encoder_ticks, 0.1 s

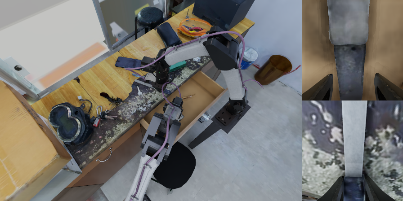R joints 27 124 84 -51 0 2, 345 -167 13, -3 -1 -100, 42 -91 0, 23. L joints -67 156 107 -44 0 23, 179 -77 -131, -2 4 -100, -100 -1 2, 47. Camera 44 180 764, 34 -30 -89, -67 -74 0
2350,3458,3000,1462,2048,2067,23,1287,3823,3263,1552,2050,2309,47

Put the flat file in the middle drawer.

2349,3465,2982,1468,2045,2071,16,1286,3694,3265,1393,2046,2307,46
